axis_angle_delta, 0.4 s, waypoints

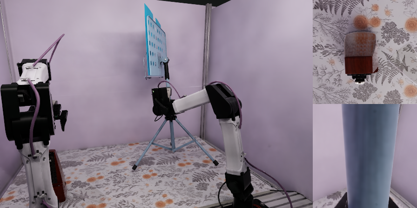R 485 -224 317, 78 -63 -7, -62 -78 13, 18. L 318 338 290, 33 -1 -94, -2 -100 0, 93. Camera -486 170 531, 93 -30 -20, -31 -95 0

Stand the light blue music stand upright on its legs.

right position: -0.8 -0.4 3.1; rotation: 0.49 -0.87 -0.09 6.3; gripper: 0.0
left position: 0.0 -0.1 0.1; rotation: 0.35 0.65 -0.67 0.5; gripper: 9.3
